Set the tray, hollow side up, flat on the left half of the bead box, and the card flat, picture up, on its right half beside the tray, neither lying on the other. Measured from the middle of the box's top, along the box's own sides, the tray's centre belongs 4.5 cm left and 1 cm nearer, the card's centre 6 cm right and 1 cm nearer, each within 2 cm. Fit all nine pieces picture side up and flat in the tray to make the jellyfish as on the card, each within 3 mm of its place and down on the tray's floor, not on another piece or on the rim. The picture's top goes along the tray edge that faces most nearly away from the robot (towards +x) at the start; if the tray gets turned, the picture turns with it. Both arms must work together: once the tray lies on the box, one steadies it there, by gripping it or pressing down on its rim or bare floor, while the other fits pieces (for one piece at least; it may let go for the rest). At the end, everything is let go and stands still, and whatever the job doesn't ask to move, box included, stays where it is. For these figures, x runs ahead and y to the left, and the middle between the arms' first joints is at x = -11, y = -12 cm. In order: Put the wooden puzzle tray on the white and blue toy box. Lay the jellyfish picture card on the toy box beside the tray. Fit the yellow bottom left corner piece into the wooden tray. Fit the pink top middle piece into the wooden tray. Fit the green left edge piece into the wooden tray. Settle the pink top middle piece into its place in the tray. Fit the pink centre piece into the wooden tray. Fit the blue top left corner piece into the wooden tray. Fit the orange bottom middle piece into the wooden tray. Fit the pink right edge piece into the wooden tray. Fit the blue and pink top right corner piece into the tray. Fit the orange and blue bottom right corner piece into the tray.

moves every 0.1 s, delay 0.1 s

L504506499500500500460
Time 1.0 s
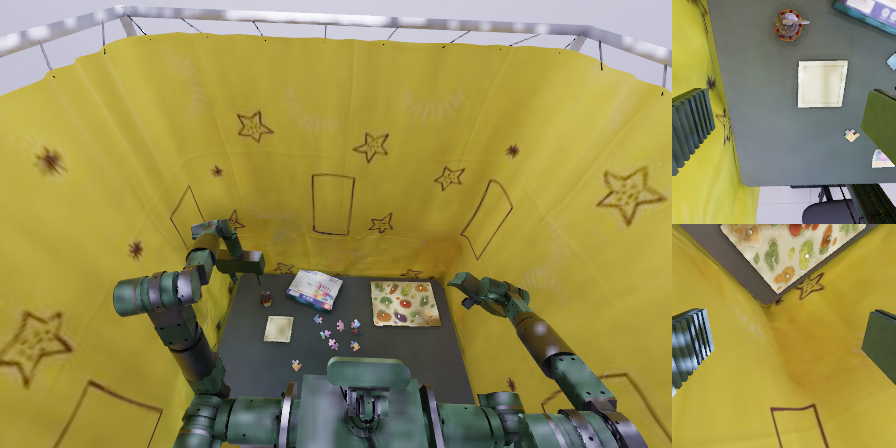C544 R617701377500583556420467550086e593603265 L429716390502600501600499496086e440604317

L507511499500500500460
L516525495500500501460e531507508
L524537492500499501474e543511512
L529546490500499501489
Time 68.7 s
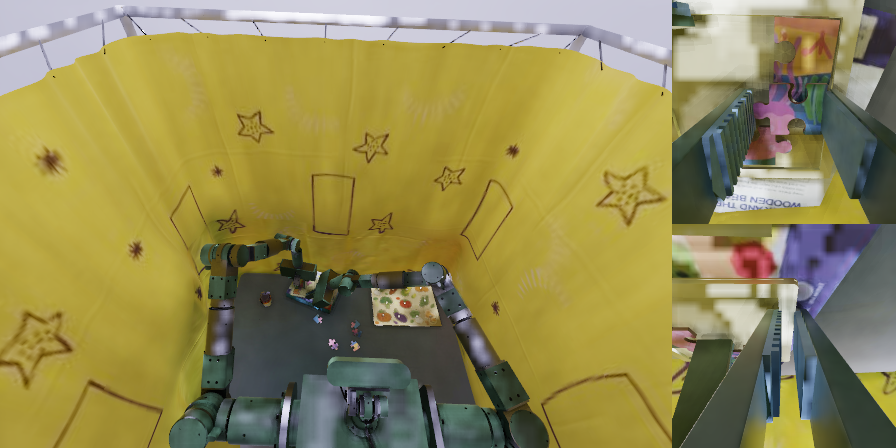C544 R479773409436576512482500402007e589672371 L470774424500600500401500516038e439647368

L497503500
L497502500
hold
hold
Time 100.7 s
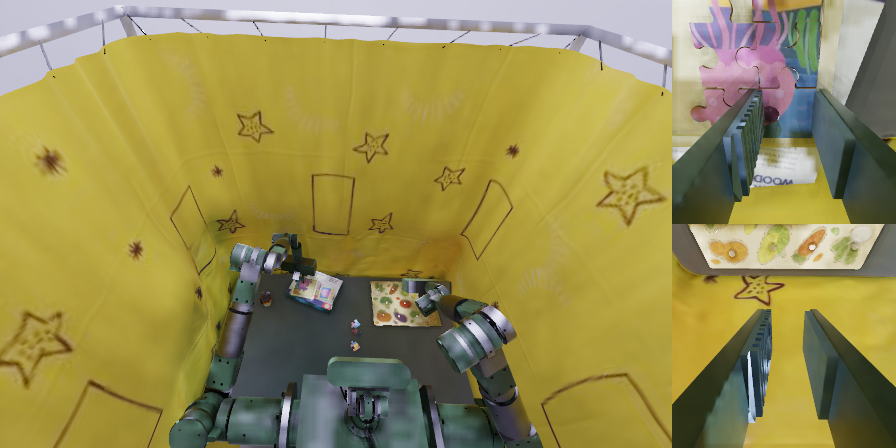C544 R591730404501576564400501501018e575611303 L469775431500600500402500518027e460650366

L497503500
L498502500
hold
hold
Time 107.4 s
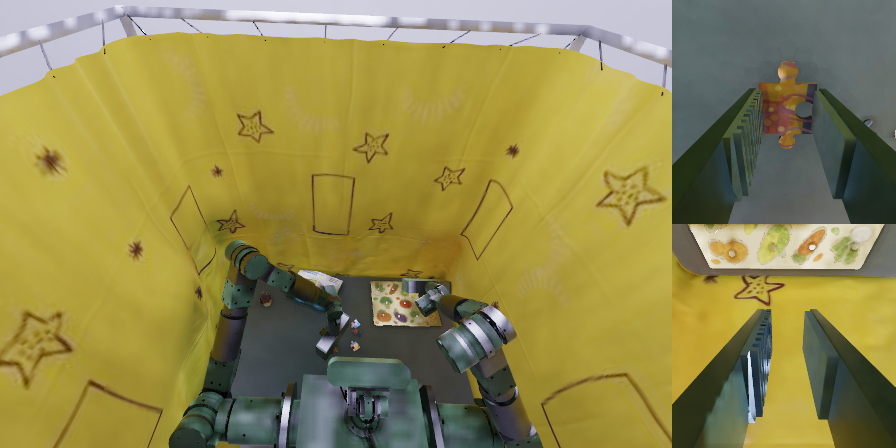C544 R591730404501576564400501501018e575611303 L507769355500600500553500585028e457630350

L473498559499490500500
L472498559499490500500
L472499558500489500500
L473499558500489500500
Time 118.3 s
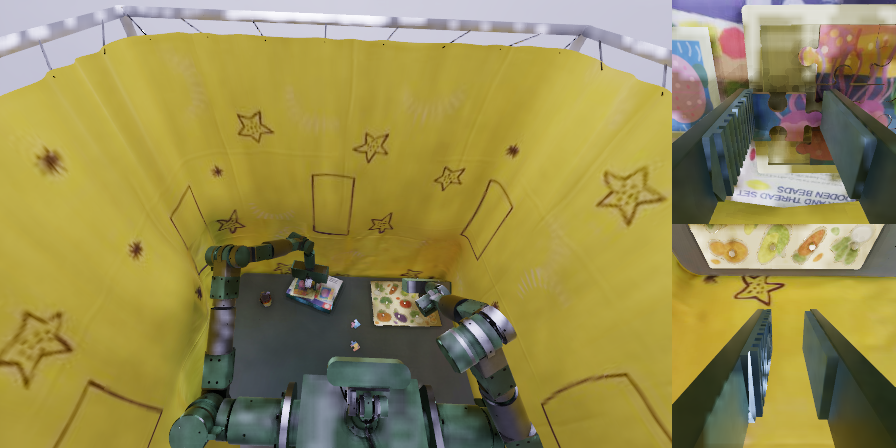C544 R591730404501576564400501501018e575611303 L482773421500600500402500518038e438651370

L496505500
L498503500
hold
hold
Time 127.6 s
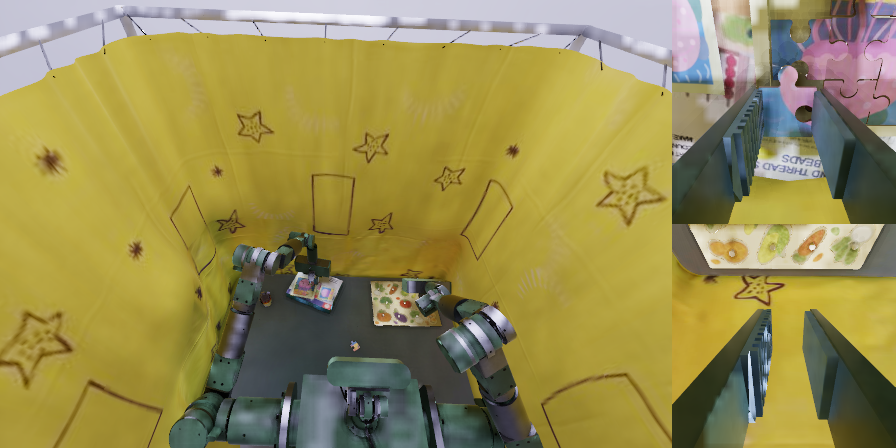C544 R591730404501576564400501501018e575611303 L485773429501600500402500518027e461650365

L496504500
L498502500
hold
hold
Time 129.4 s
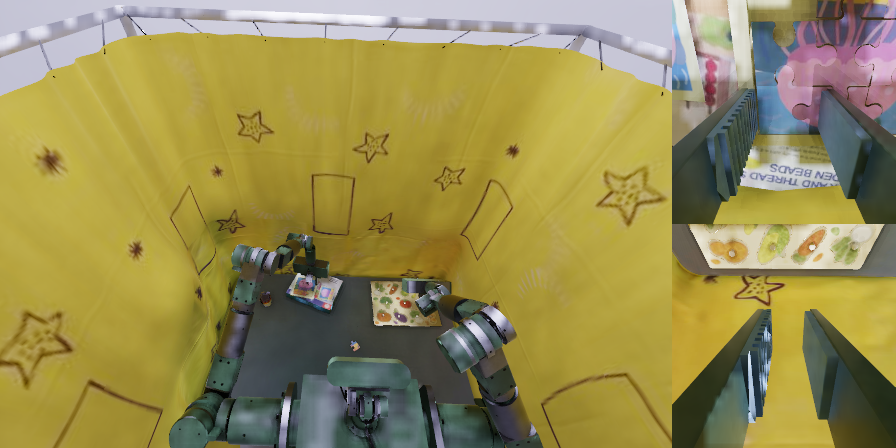C544 R591730404501576564400501501018e575611303 L483775429500600500402500518036e460651366

hold
L502494500
L504488500500499500500
L517484491500494500500
L529482481500489500500
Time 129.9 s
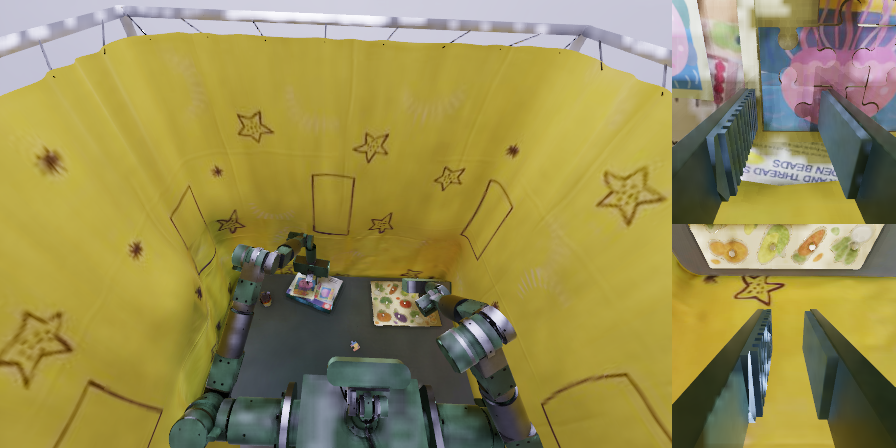C544 R591730404501576564400501501018e575611303 L485772428500600500401500516036e462649364

L534490465500487500500
L534497453501486500500e520478475
L535499450501486500500e518479474
L534499451500486500500
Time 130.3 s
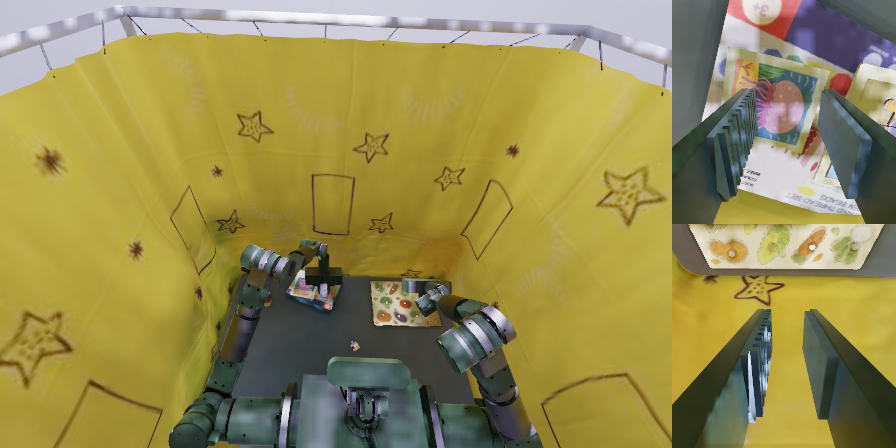C544 R591730404501576564400501501018e575611303 L499769411500600500400500494036e472641354

L534500451500486500500
L534500450501486500500
L534500450501486501500e519489472
L534500450500486501500e515491475
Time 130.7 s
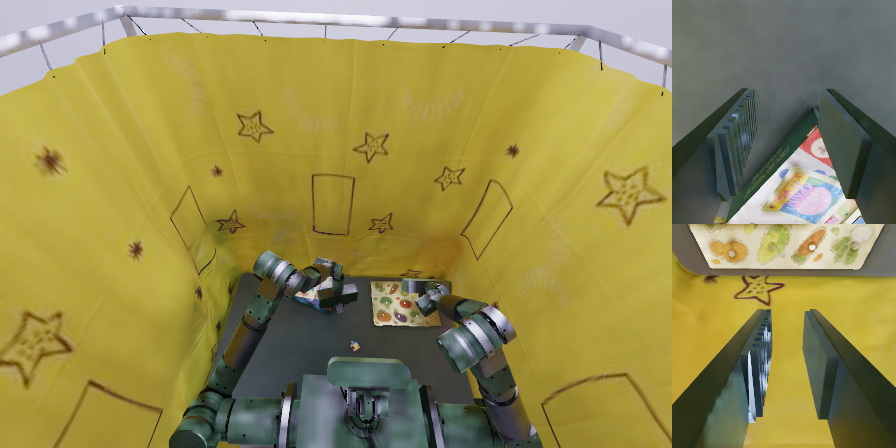C544 R591730404501576564400501501018e575611303 L512769391501600499403501475036e482636342

L534501450500486500500
L534501450501486500500
L527512461501488500500
L520523471500490500500e496514520
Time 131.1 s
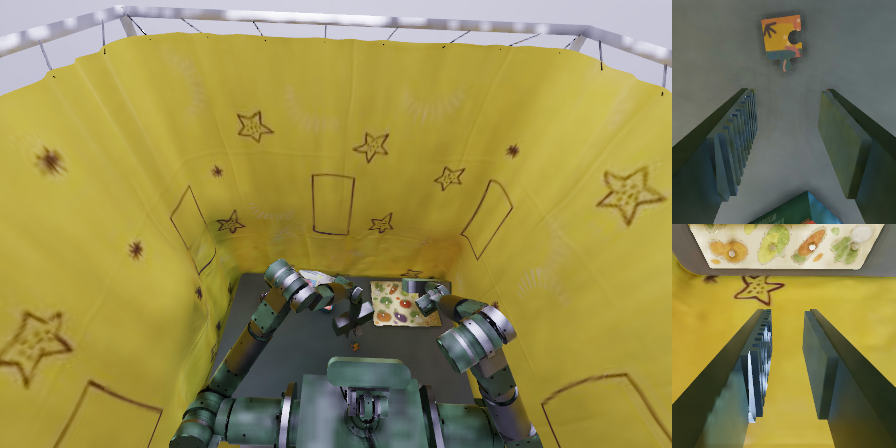C544 R591730404501576564400501501018e575611303 L528771366500600500413500451036e488634332

L510522484499493500500
L502518495499496500500
L500511499
L500507499
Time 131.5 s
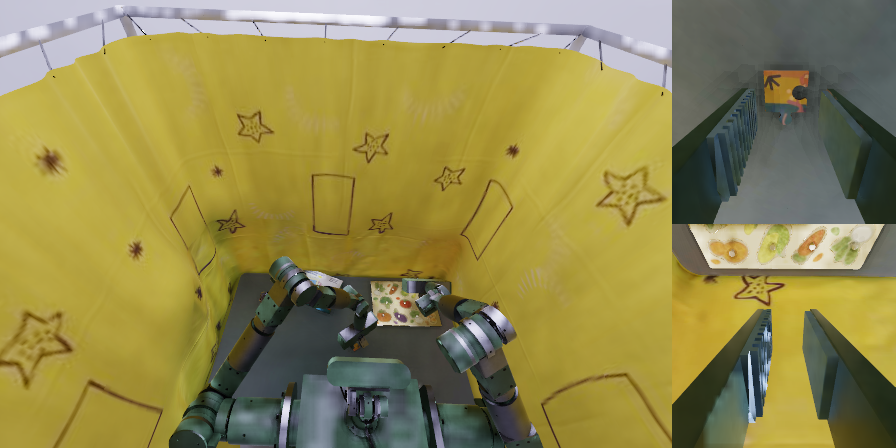C544 R591730404501576564400501501018e575611303 L532779360500600500418500442036e488638338

L500504500e495504509
Le495502507
hold
hold
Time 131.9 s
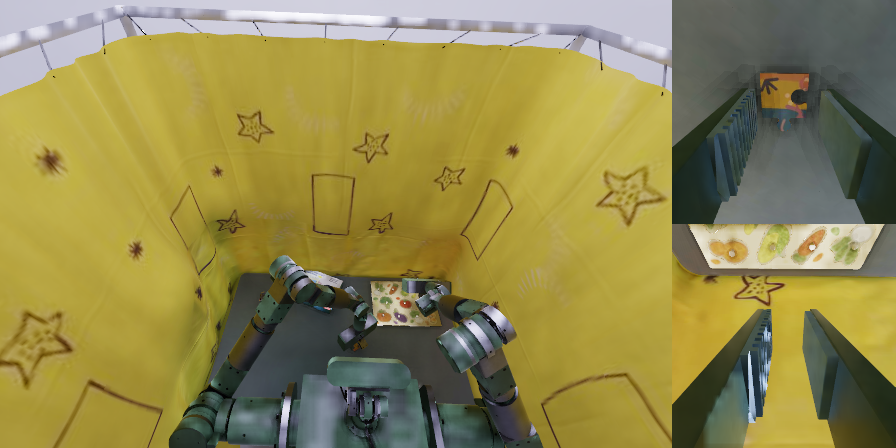C544 R591730404501576564400501501018e575611303 L532781360500600500418499442036e487640341

hold
L501501501
L501503500
L501508499
L501511500e497510512
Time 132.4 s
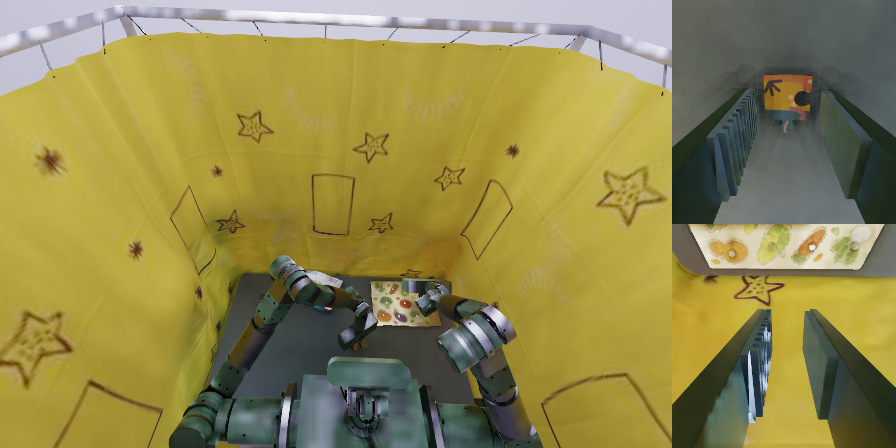C544 R591730404501576564400501501018e575611303 L532781360500600500418500442036e487640341

L500509499501501500500e494509513
L501506499
L501503500
hold
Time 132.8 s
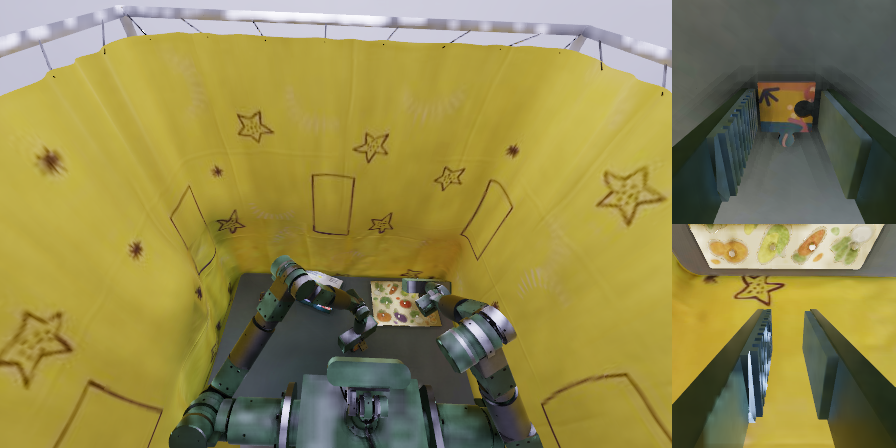C544 R591730404501576564400501501018e575611303 L532785360500600500418500443036e486643344

hold
hold
L500500500500500500486
L500500500500500500486
L500500500500500500495
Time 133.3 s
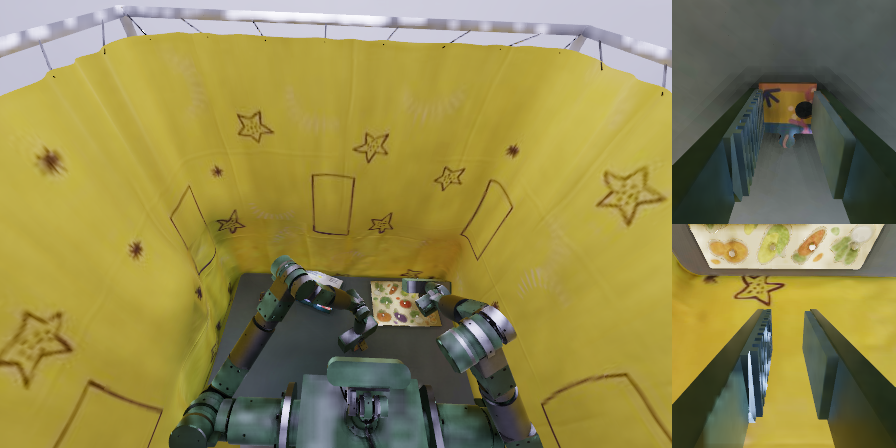C544 R591730404501576564400501501018e575611303 L532785360500600500418500443027e486643345

L500500500500500500495e491504510
L500492500500501500495e486500511
L500486500499502500505
L495471506500506500500
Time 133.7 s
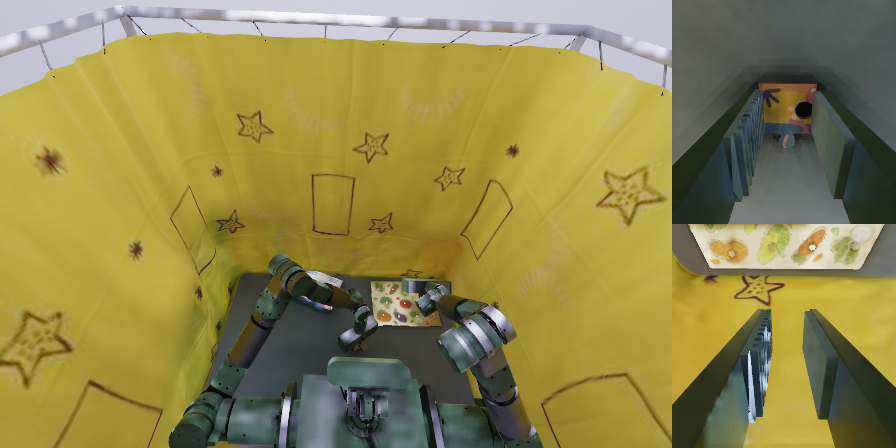C544 R591730404501576564400501501018e575611303 L532783360500600500417500444027e483643347

L491458511500511500500
L477468530501514500500
L463483546501516500500
L457492551500516500500e445510534
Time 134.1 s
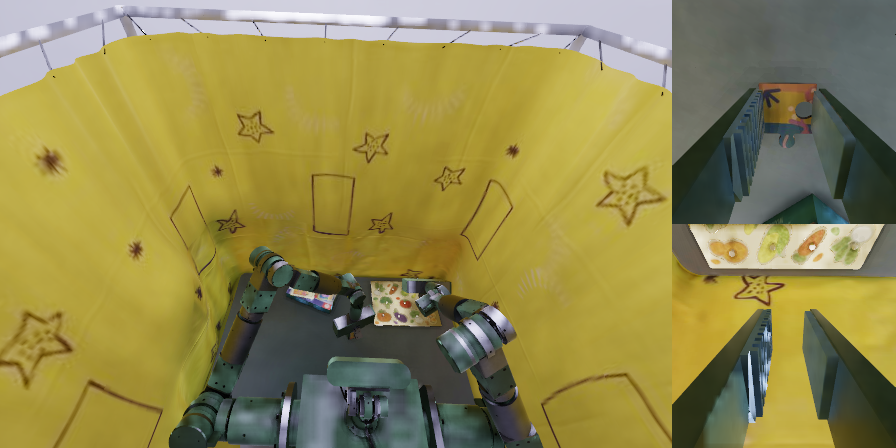C544 R591730404501576564400501501018e575611303 L528771366500600500409500458027e473637349

L456496551500516500500e445514532
L456498551500515500500
L456498551500515500500
L456498551500515500500
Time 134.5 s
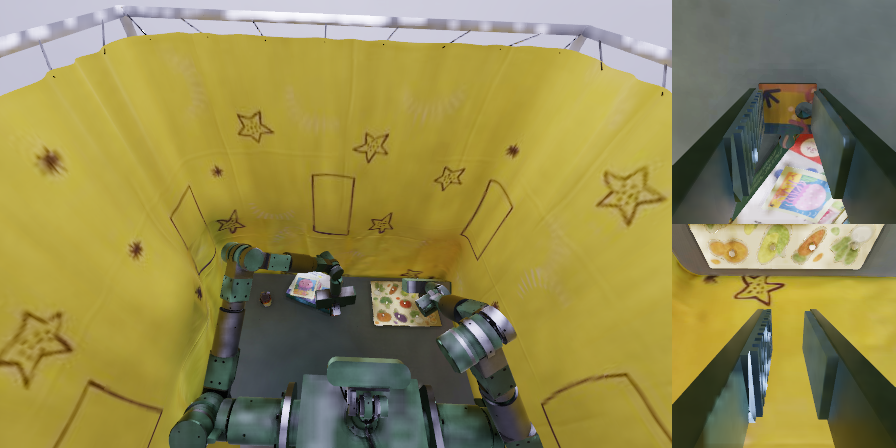C544 R591730404501576564400501501018e575611303 L508767391500600500401500486027e449642363

L455498551500515500500
L457504543500513500500
L460509535500511501500
L472512519500507501500e483512506
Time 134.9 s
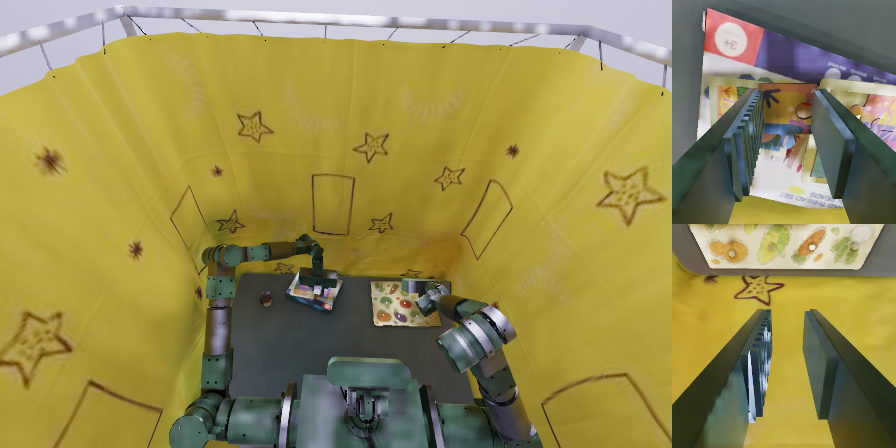C544 R591730404501576564400501501018e575611303 L491767411501600500401501510027e433649369

L482513506500504500500e491506503
L488510503
L492507502
L493505502
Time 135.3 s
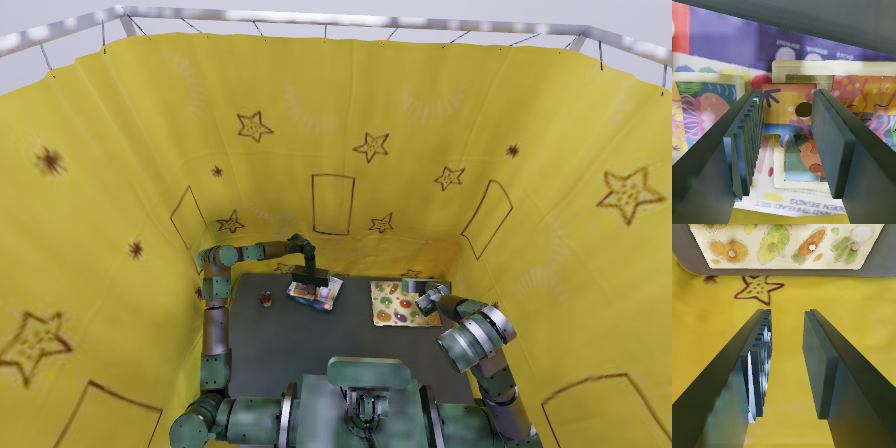C544 R591730404501576564400501501018e575611303 L484771414501600499401501517027e429652371

L494505502
L495504502
L496502502
L497501502
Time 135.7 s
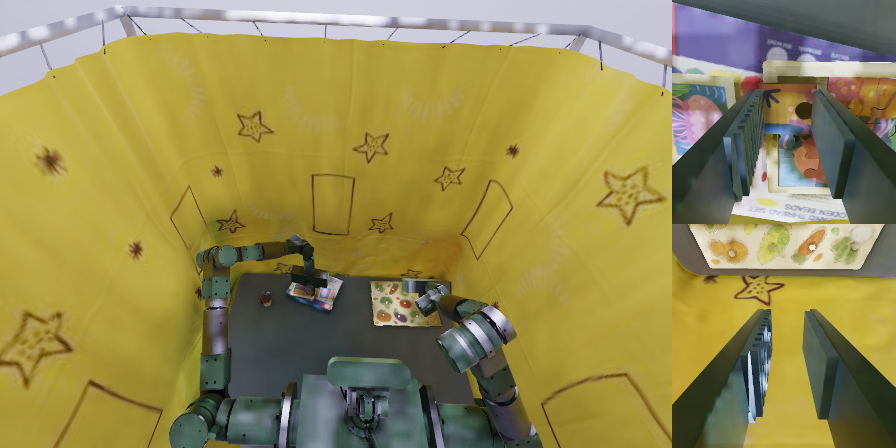C544 R591730404501576564400501501018e575611303 L483772414501600499401501517027e428653371

L497501502
L498501500
hold
hold
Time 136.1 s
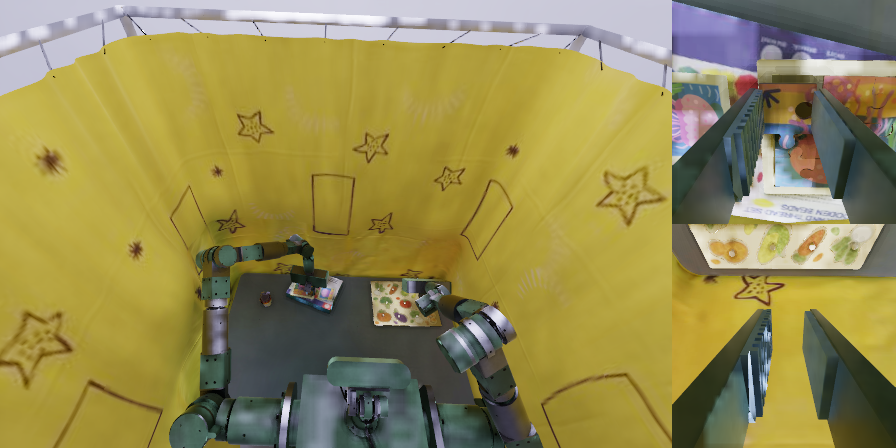C544 R591730404501576564400501501018e575611303 L483772414500600500401500517027e428653371

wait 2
L498503500
L497505500
L497505499
L496504500
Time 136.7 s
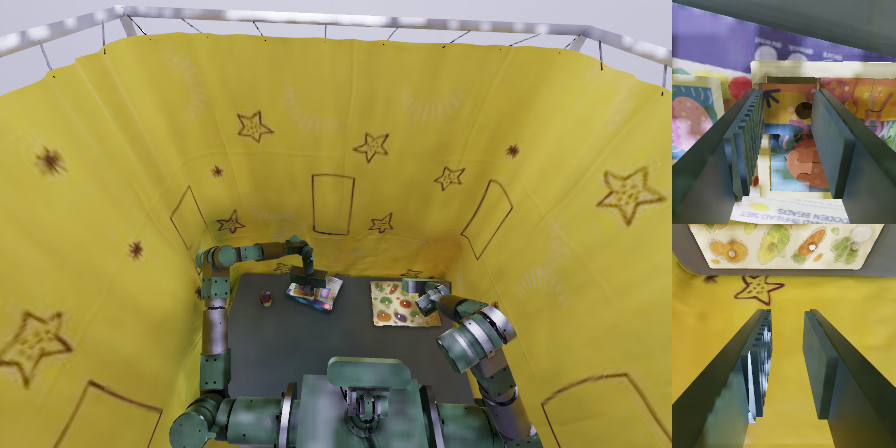C544 R591730404501576564400501501018e575611303 L482774414500600500401500517027e427654372

L498502500
hold
hold
hold
L500500500500500500514
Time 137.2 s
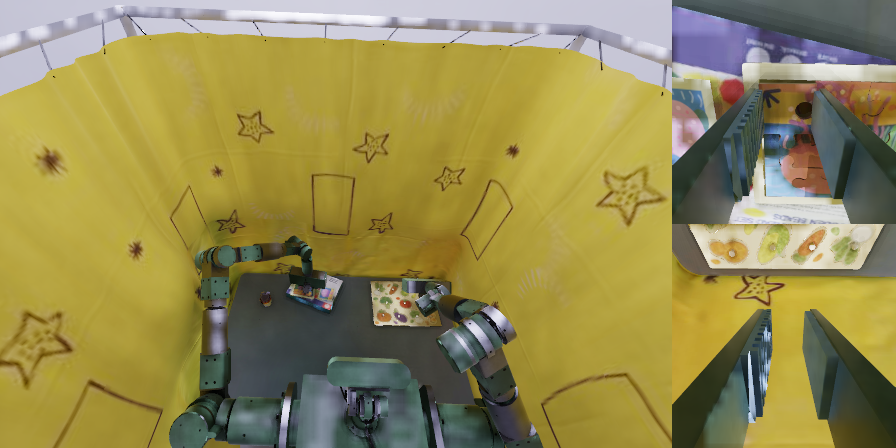C544 R591730404501576564400501501018e575611303 L481774414500600500401500516027e427654372

L500500500500500500508
hold
hold
hold
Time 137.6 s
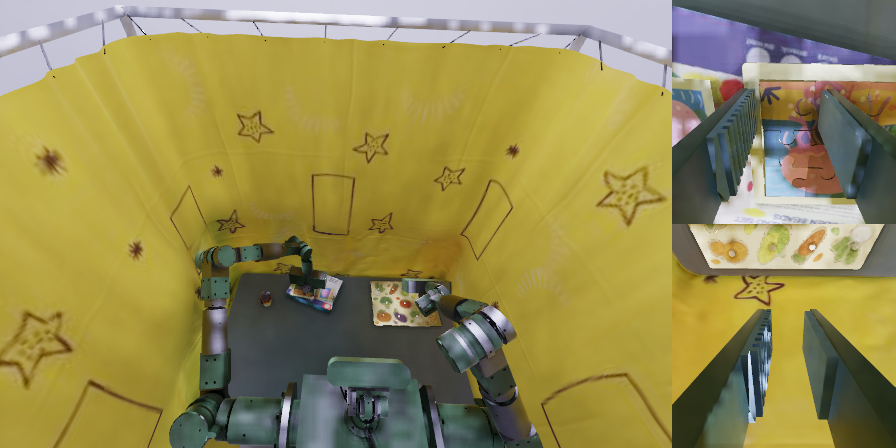C544 R591730404501576564400501501018e575611303 L481774414500600500401500516036e427654372

hold
R500500500500500500540 L500493500500500500540
R500500500500500500540 L500486500500500500540
R500500500500500500540 L513474499501500500533
